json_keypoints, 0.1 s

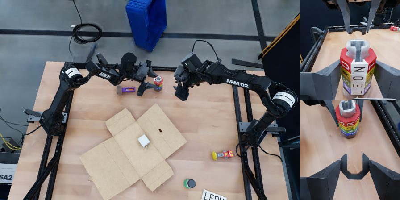R 238 -117 92, 17 47 -86, 93 -36 -1, 43. L 262 -18 61, -16 -96 -21, -99 17 -1, 44. Camera -224 7 992, 38 1 -92, 5 -100 1
{"right": {"points": [217.3, -173.7, 196.0, 208.2, -105.5, 92.7, 267.3, -128.2, 91.9]}, "left": {"points": [281.3, 97.6, 86.1, 230.5, -12.8, 60.8, 293.2, -23.5, 61.3]}}

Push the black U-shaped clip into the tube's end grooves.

{"right": {"points": [225.3, -159.2, 200.4, 233.1, -98.1, 97.0, 252.2, -104.0, 96.9]}, "left": {"points": [281.5, 97.5, 86.1, 252.0, -16.5, 61.0, 271.7, -19.9, 61.2]}}
